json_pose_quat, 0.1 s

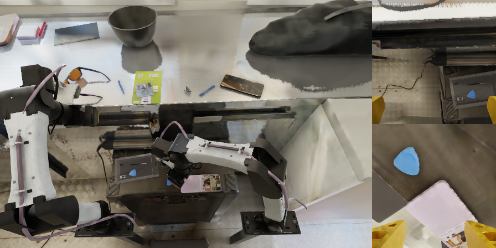R 162 18 71, 1 -2 -100, 81 -58 2, 54. L 273 363 304, 45 2 -89, 2 -100 -1, 94. Camera -126 15 859, 56 -1 -83, -1 -100 1
{"right": {"position": [0.162, 0.018, 0.071], "rotation": [0.011, 0.890, 0.456, 0.002], "gripper": 0.054}, "left": {"position": [0.273, 0.363, 0.304], "rotation": [0.009, -0.973, -0.008, -0.231], "gripper": 0.094}}

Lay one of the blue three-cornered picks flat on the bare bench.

{"right": {"position": [0.158, 0.037, 0.070], "rotation": [0.004, 0.879, 0.476, 0.002], "gripper": 0.050}}
